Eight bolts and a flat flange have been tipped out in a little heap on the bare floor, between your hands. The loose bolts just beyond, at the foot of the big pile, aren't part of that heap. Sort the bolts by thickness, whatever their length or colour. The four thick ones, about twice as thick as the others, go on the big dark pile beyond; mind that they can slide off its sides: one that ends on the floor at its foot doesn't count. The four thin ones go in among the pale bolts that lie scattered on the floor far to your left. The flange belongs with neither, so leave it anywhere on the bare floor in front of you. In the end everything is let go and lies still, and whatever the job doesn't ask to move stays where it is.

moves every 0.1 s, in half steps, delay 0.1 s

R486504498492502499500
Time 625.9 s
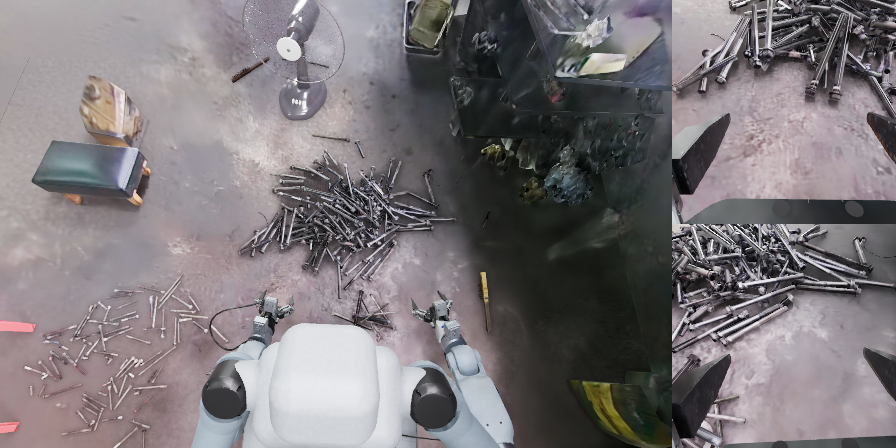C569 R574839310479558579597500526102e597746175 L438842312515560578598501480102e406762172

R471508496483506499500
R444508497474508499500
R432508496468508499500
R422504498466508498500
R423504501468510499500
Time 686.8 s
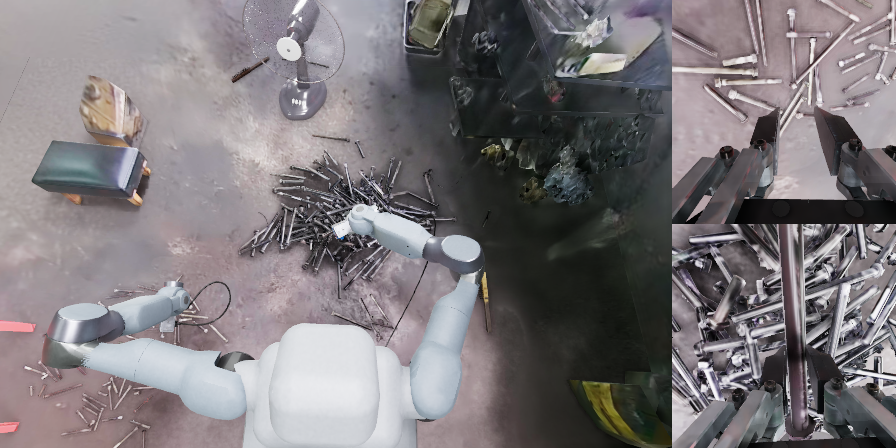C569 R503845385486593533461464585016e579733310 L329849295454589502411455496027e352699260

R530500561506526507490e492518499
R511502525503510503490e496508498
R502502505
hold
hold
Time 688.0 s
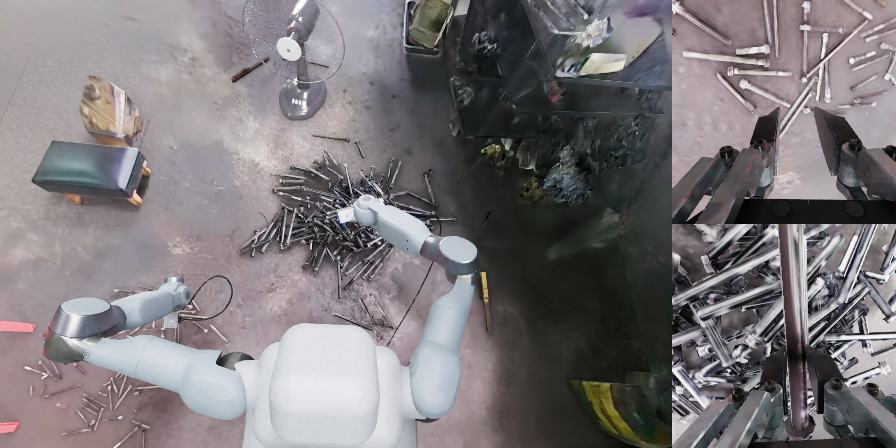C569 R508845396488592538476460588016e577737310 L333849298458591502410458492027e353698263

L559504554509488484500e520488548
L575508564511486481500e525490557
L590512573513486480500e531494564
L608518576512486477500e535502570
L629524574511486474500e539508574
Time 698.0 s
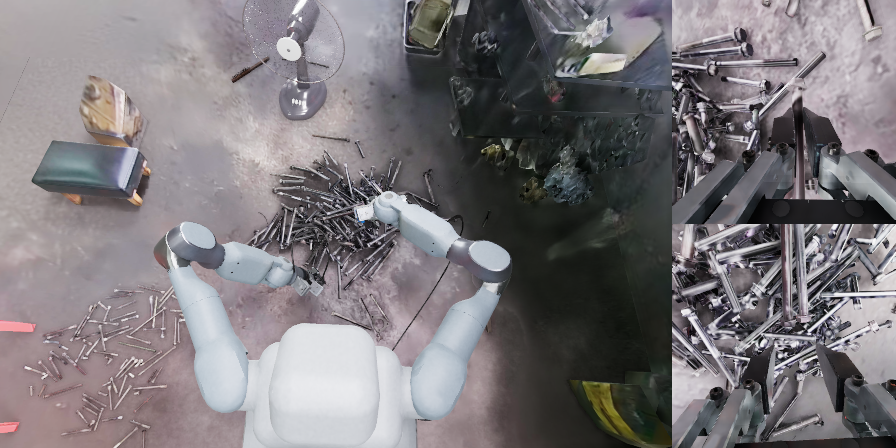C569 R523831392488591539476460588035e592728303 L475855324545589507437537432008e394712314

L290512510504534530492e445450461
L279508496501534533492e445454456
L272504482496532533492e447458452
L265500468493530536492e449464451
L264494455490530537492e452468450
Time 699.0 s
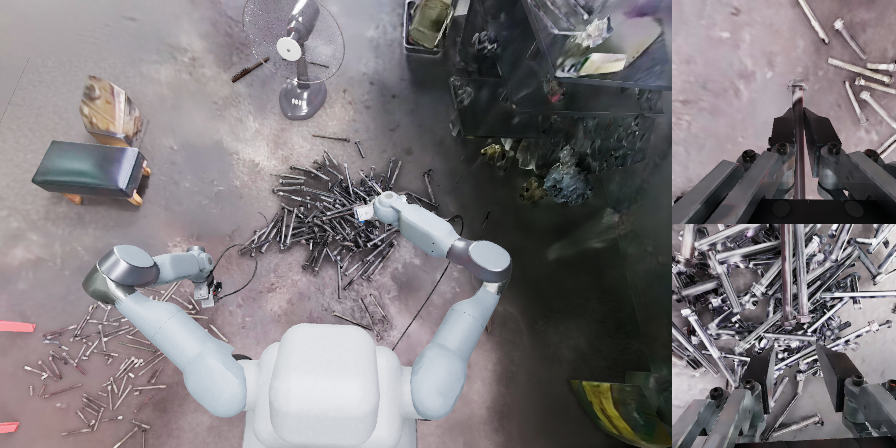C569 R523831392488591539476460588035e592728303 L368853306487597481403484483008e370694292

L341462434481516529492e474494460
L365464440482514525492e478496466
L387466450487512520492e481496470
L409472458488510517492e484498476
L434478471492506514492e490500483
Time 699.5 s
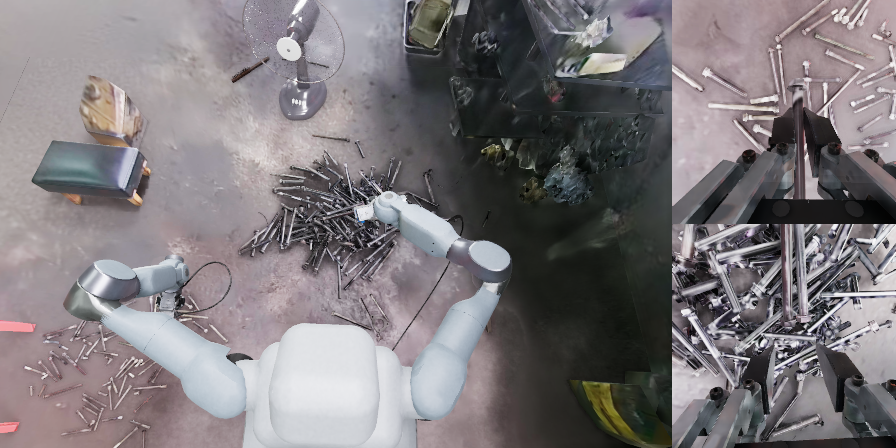C569 R523831392488591539476460588035e592728303 L333844290463588470407462501008e364693283

L463486486496504509492e493500490
L482494496e498498495
L494498499
L496498500
L496498500
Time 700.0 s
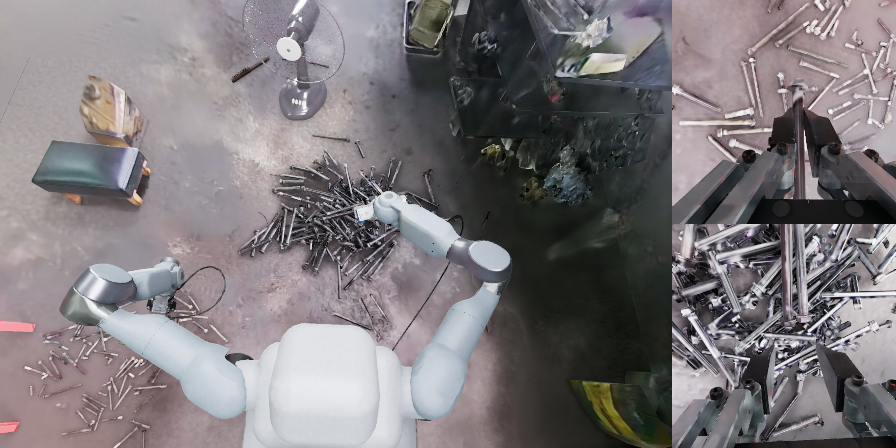C569 R523831392488591539476460588035e592728303 L327842287458585469410458505008e362693281

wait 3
R495504496501498498500e497500501
R481510487502486496500e493500506
R458520475504472491500e487502510
R434528460506456487500e478504514
R414540438505442485500e472504518
R408550416504432482500e470504519
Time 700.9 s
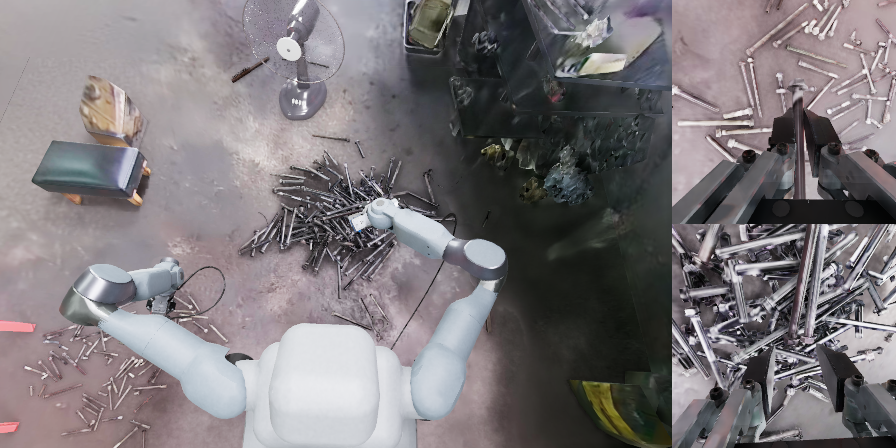C569 R516836387486591539454460579035e589728305 L327842287458585469410457505008e362692281

R401558393504424480500e464504521
R401564371503416479500e462506522
R409568349499408478500e458506521
R425568334497406477500e457504523
R445568318497404477500e455504522
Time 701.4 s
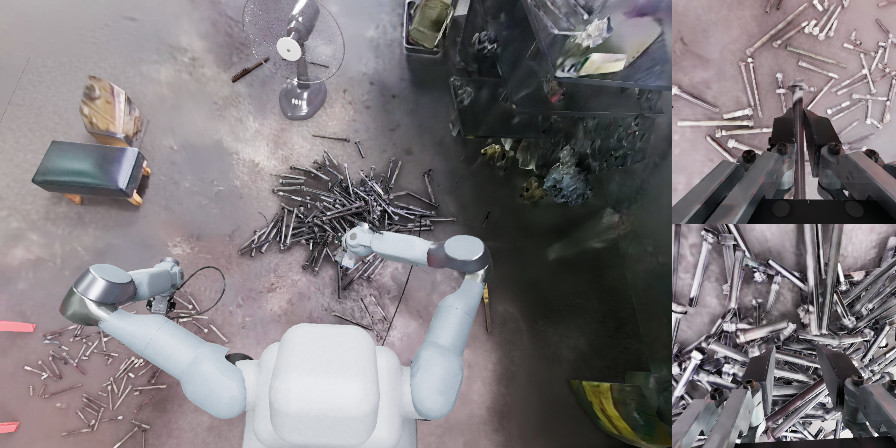C569 R495850358480594528407472525035e581729310 L327842287458585469410457505008e362692281

R467566313495402476500e454504519
R490560314493404475500e454504519
R509550325493410477500e455504517
R526542337493414477500e457502514
R540534356492420479500e459502513
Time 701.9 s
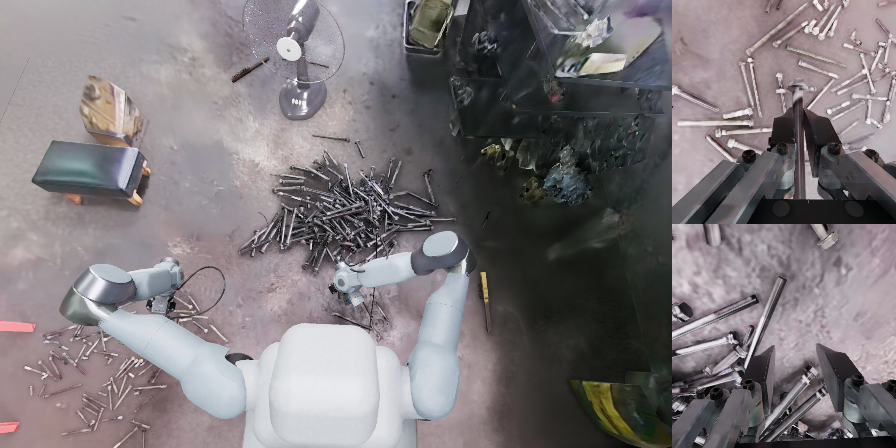C569 R492865316485598509416493446035e570729314 L327842287458585469410457505008e362692281

R545524378493430482500e463502510
R545516402495440482500e468502508
R538510423498452486500e473502508
R529506445498464490500e478502506
R518504464498478495500e488500503
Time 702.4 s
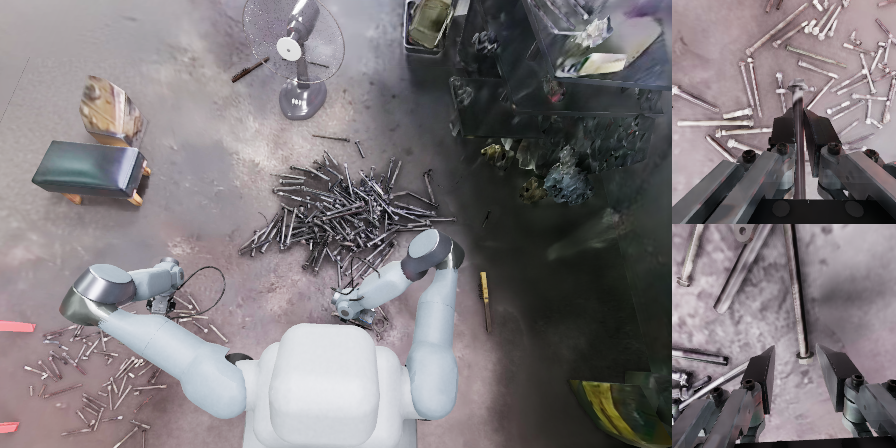C569 R503870292499600502455501411035e562730317 L327842287458585469410457505008e362692281

R504500482498492499500e495500502
R498500490
R496500494
R496500494
R496500494
R495500496
R495500496
R495500496
R495500496
R495500496
R497500497
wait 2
R498518499 L487518494495506498492
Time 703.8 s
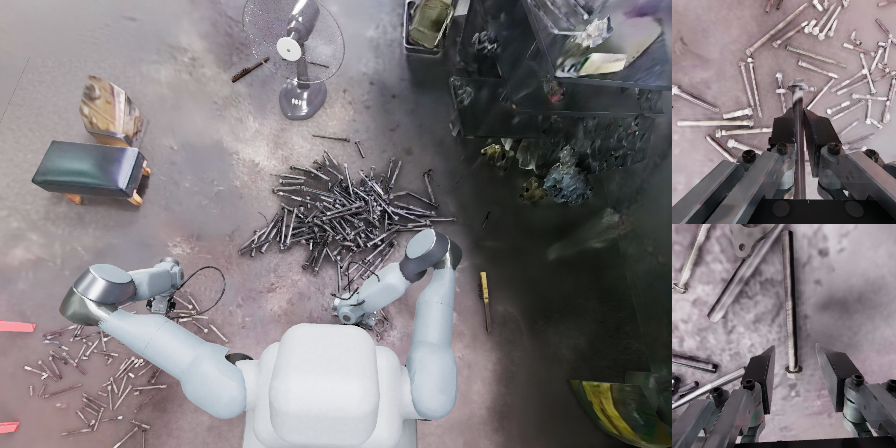C569 R505870289500600501460501408035e561731317 L327842287458585469410457505008e362693281

R497538501 L474536489489514495492
R499546502 L464550482485520495492
R500544504e509548484 L458556481483522495492
R500532504e518540484 L468544488486516496492
R499528502 L465544489486516496492
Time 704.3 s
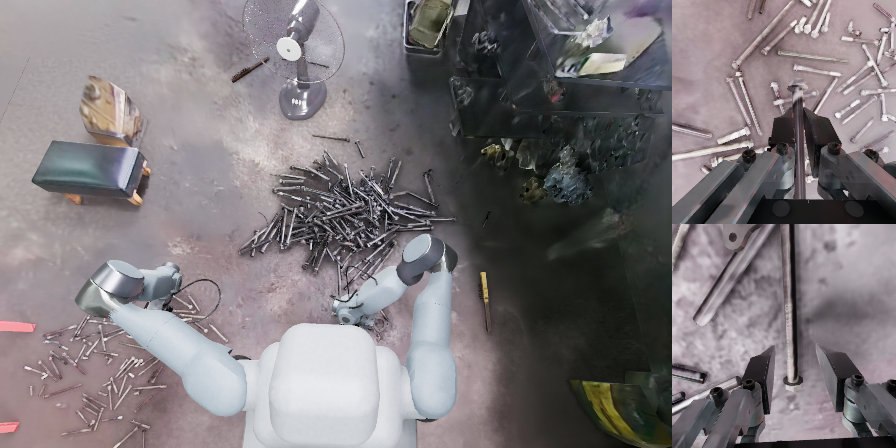C569 R505879289500600501462501408035e560737315 L319851284457583466410462522008e364702287

R498528504 L464552488485522494492
R498522504 L466544487488518497492
R501522503 L466544483486516496492e526556531
R501526503e507526488 L464554488485522494492
R502522501e510526487 L465542489486518496492
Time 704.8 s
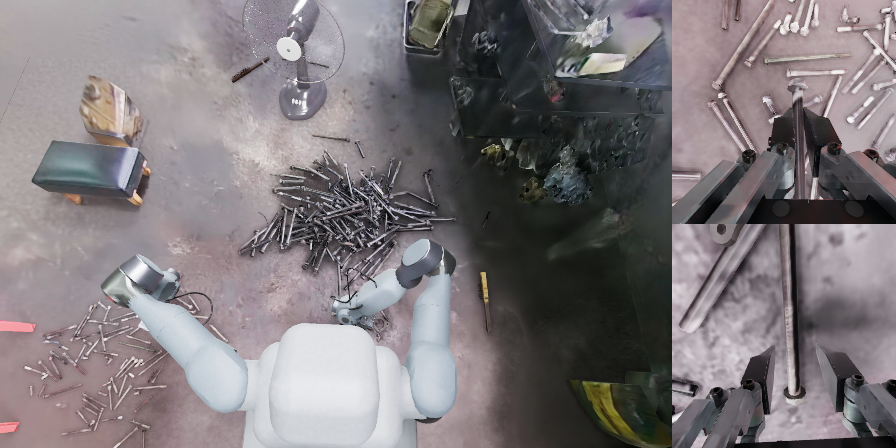C569 R504885289500600501461501408035e560742314 L311863281455581464414470541008e369716294

R502518501 L464542482486516496492
R498518504 L462552488485522495492
R500516504 L469544486486518496492
R499512502 L467546485486518496492
R501512503 L461554489485524495492
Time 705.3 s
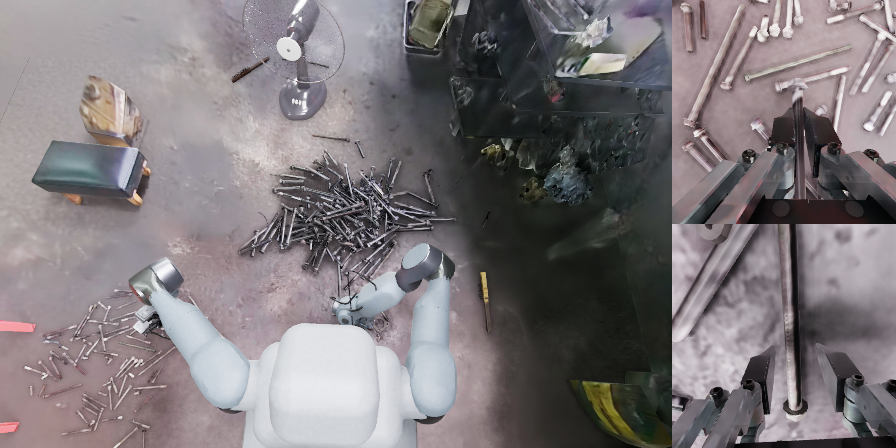C569 R504889289500600500461500408035e561747312 L302874277451578461421480558008e374732297

R501508503e508512492 L474540489488518497492
R501508503e508514491 L484538491495508498492e505552478
R501510503 L488548497e508564471
R501512503 L497550497
R501512503 L498538499
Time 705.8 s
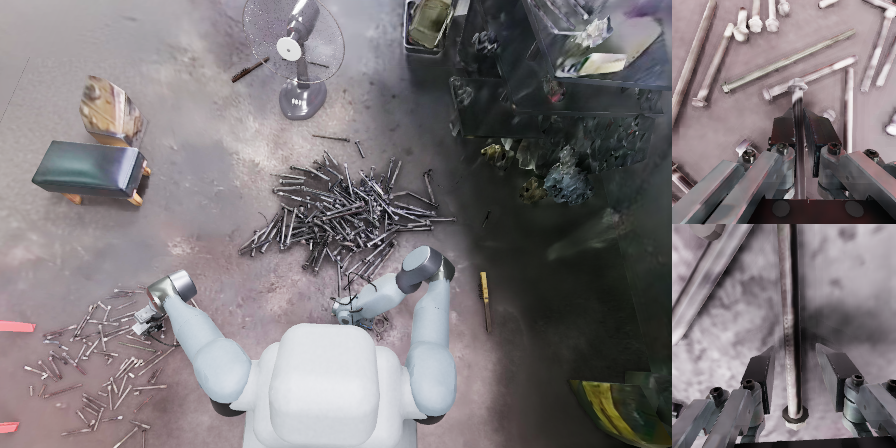C569 R504891289500600500461500408035e561749310 L297883275450577461427486567008e377747293

R499508502500500500465 L501522503498502499514
R498504504500500500465 L502510501498500499514
R500502504500500500475 L504504502500500500512
R501500503500500500487 L505502498
R501500503500500500487 L508504497
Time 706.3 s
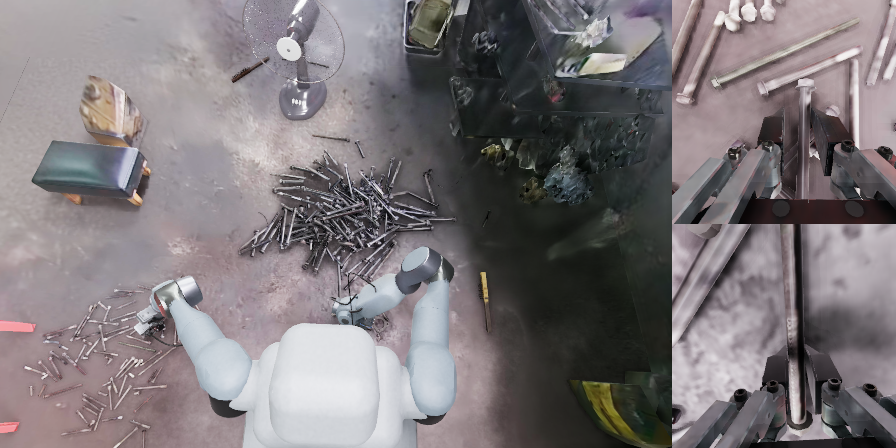C569 R504893289500600500461500408014e561750310 L296888276449577461428486568021e379753291

R501500503500500500487 L506504496
L505502498
R501484503 L518484508
R501468503 L532464516
R500442509 L544450524512494499507
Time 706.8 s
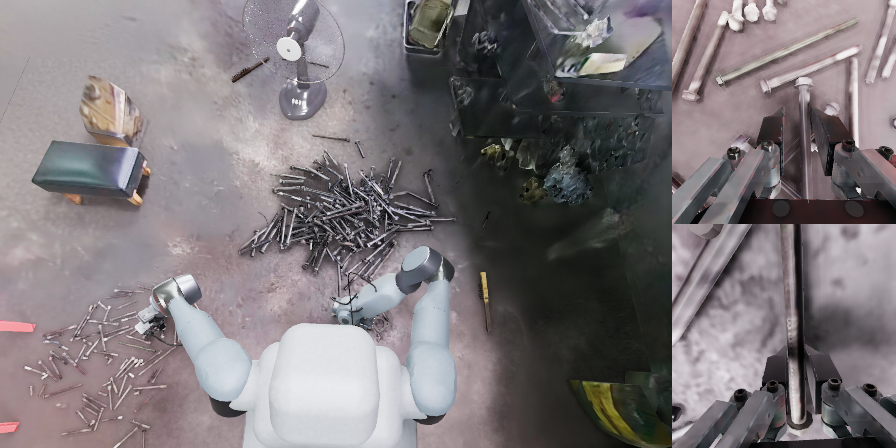C569 R504891289500600500461500408014e561748311 L298886277448577462428485568021e378749292

R499426517 L552446521521488498507
R496408524 L563442517528482497505
R498398525 L571444523532480497500
R496392524 L573442523535480496500
R496392524e505398519 L573442523535480496500e438394431
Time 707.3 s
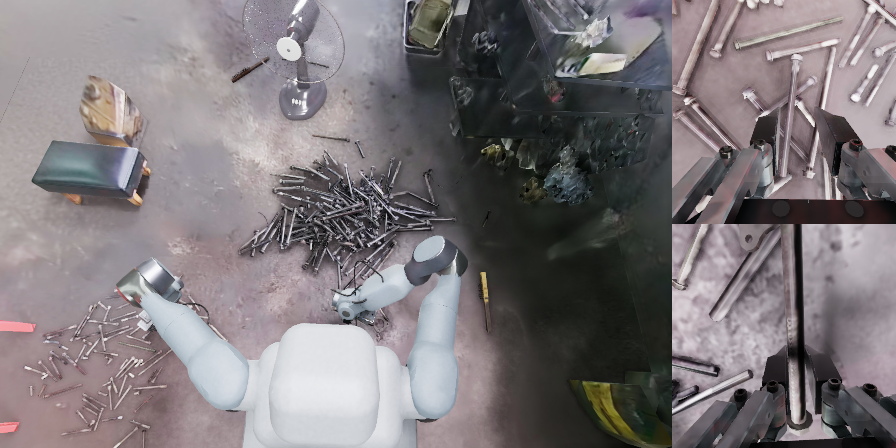C569 R505872292500600500461500408014e567734314 L308871285451583475422470554027e369722293

R496394524e496390520 L575442524535482496500e440408412
R499398528 L575442529535482496500
R500422520 L574442530535482496500
R498440514e492430503 L570442529535482496500
R498468505e480446506 L553462519524488495500e474472425
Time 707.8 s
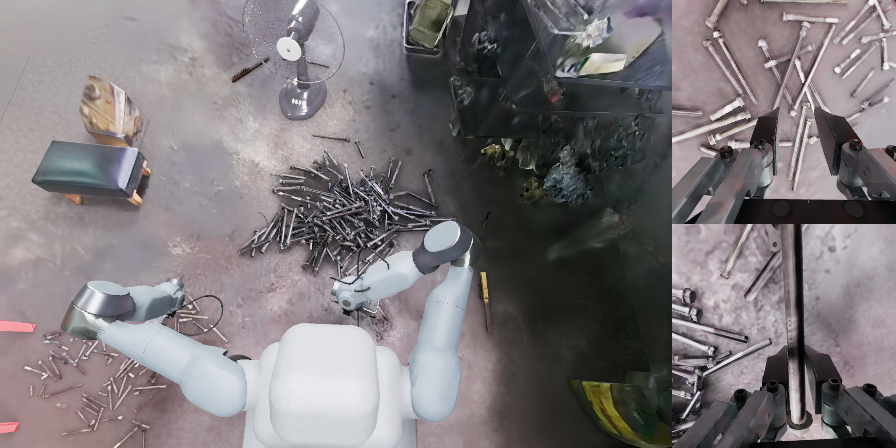C569 R505849297500600500461500408014e568714317 L321855292453588494415456530027e356703273

R501486507 L535482511512494497500e486488457
R503498499 L516488507507498499500
L517490505505498498500
Re486486502 L514490504504496500500
Re483484504 L513492506504498500500
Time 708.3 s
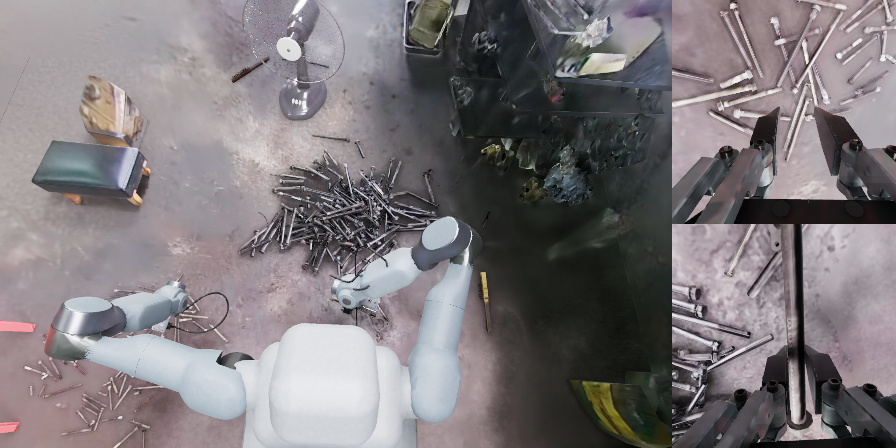C569 R505847298500600500461500408014e566708317 L327850294454589501413455521027e353698264

L509496504
L504500500
hold
hold
L504500502
L504500502
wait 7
R497500507e500500500
R487504525505498504490e500502500
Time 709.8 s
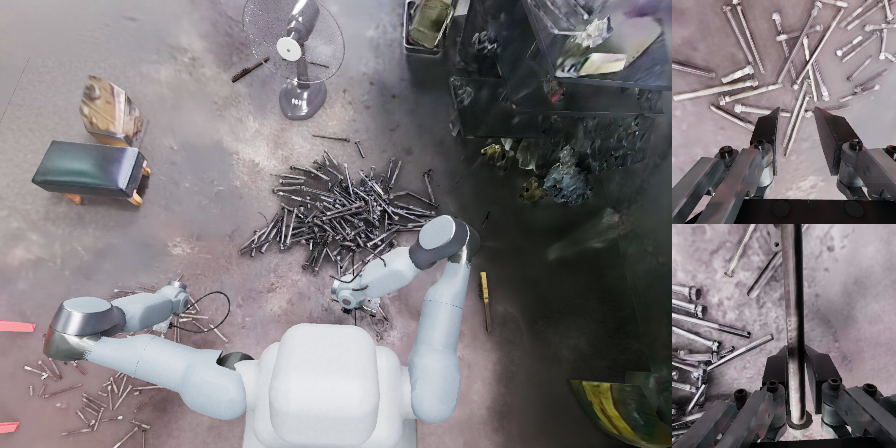C569 R505846298500600500461500408014e564706318 L328849295454589502413455519027e354698264

R474508554509494508490e497506501
R463512580513490510490e497508501
R457512601515488511490e495512502
R455510618517484510490e495514502
R460508631520482509490e495516502
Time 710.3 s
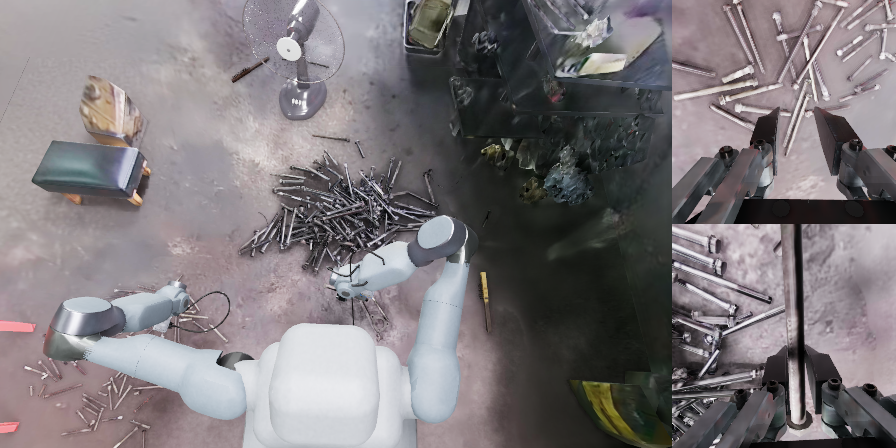C569 R497849314491599509469506405014e563708318 L328849295454589502413455519027e354698264

R465506640521480507490e492516503
R478504645523480503490e492516503
R489500650522480499490e492518503
R503496648522482494490e493518501
R515492644522484490490e493518501
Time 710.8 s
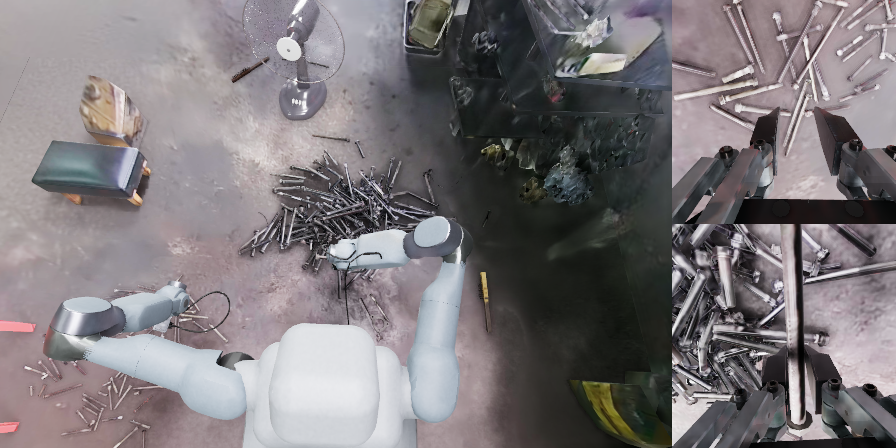C569 R490850348485596524489523403014e562711319 L328849295454589502413455519027e354698264

R527490637519484487490e493516501
R534488626517486486490e493516501
R543486615516490483490e496514500
R544486598514494484490e496512500
R540486579510496487490e496510500
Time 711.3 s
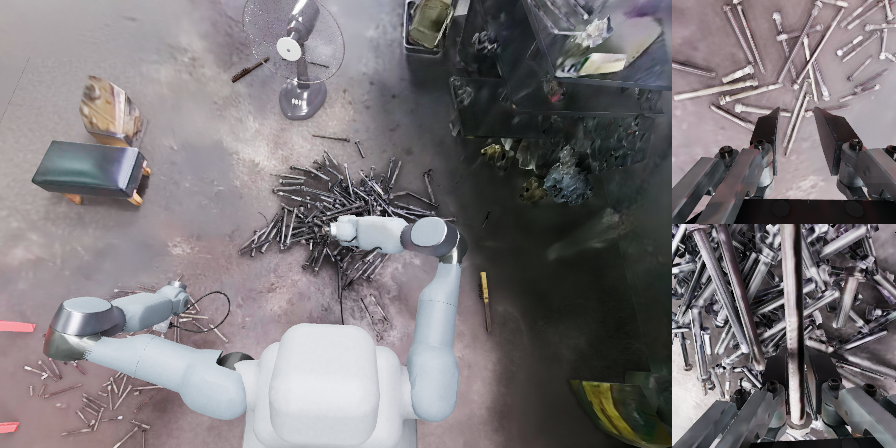C569 R498847378493593536507537407014e560714319 L328849295454589502413455519027e354698264

R532488560509498489490e498508499
R521492537507500494490e498506499
R506498516e500502500
R502500505
R503500503
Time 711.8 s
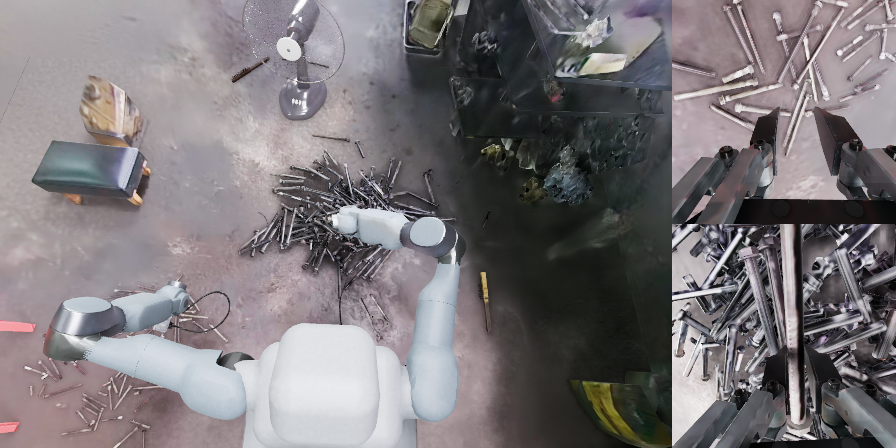C569 R503845388497591541510541409014e560716319 L328849295454589502413455519027e354697264

R503500503
R503500503
R503500503
R503500503
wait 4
L516496518502506496500e505494509
L561490566500524489500e518478539
L625480618498546479500e538460573
L698478640496566470500e558452602
L752482613487578464500e576454614
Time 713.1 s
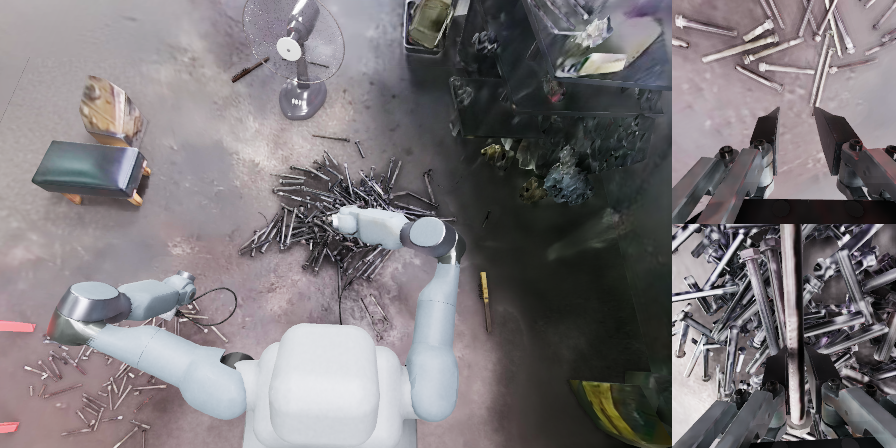C569 R503845388497591541510541410014e560716319 L346847311466593511415464539027e359693274

L778492555477582464500e589464616
L764496501471576467500e591478606
L715498464472562475500e580488581
L631498461483540484500e551496549
L550500481492518492500e521500518
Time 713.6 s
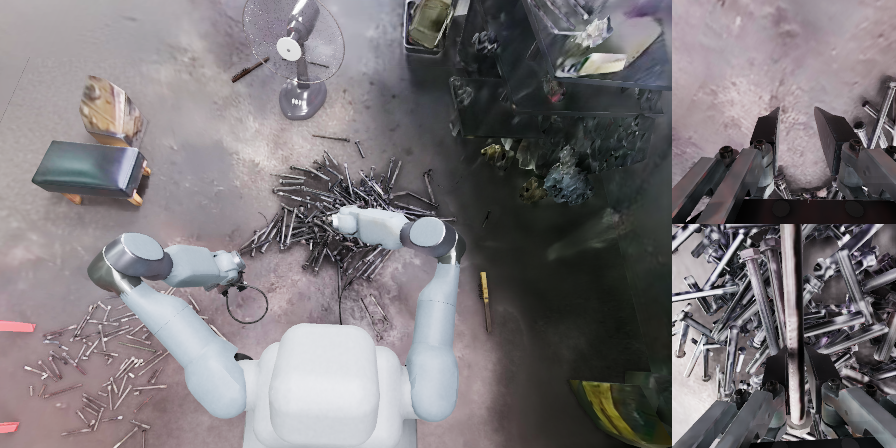C569 R503845388497591541510541410014e560716319 L405844318498600502450497587027e378685298

L507502494
L497500503
L498500504
hold
L498500504
L497500503
L497500503
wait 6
L503502503502502501500e505502504
L515506515502512501500e513508515
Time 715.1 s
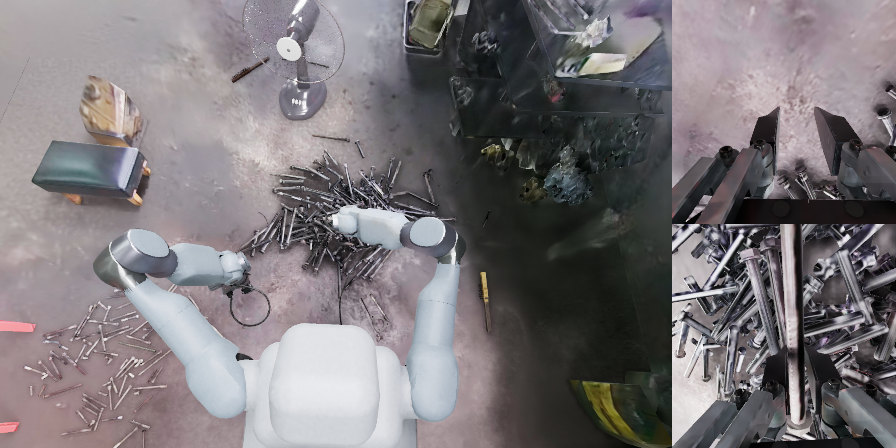C569 R503845388497591541510541410014e560716319 L409844316501600500455500589027e381685300

L536514527502528501500e528516530
L561522540503540499500e542526543
L585532544503552497500e555536553
L612540543502560495500e566548558
L643548532503566493500e575562559
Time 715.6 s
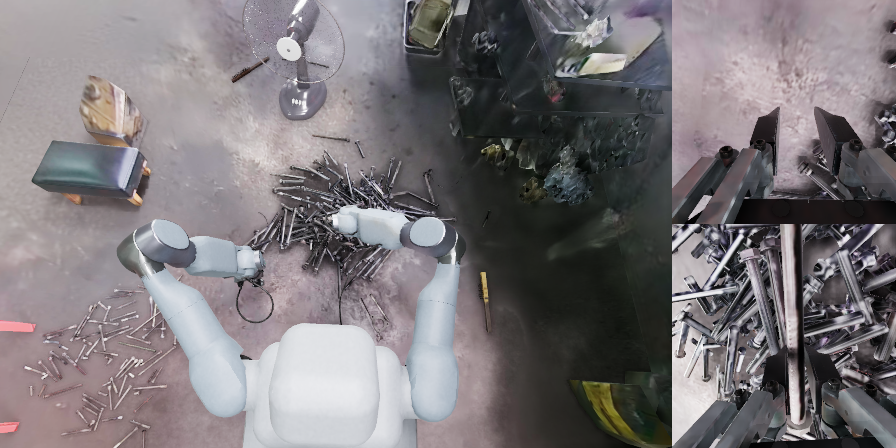C569 R503845388497591541510541410014e560716319 L419848324501600503481497598027e389689308

L670554520502570490500e582574558
L693558498502572486500e589584552
L710556481501570483500e593590543
L718550456502566481500e593596532
L724540443503562479500e591596521
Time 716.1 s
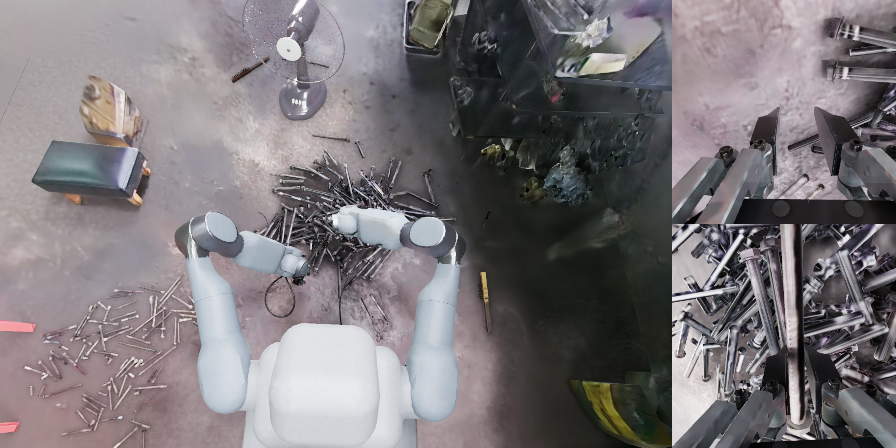C569 R503845388497591541510541410014e560716319 L461861327512599502543493590027e410707321

L715530429501556478500e587594510
L701520425502548477500e580586502
L676510427503538479500e570576496
L643502434501530483500e556562492
L608498449501522487500e542546490
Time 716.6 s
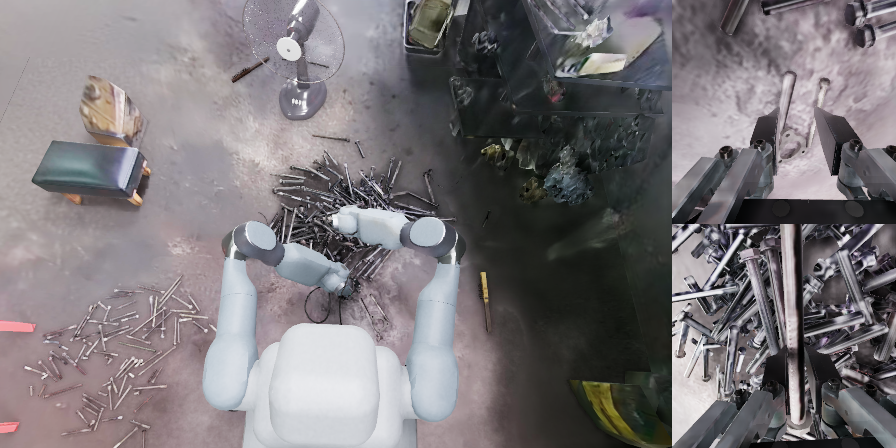C569 R503845388497591541510541410014e560716319 L515868310530595495579478557027e431730324

L563498471501512492500e525528493
L525498487e510512498
L505500498
hold
hold
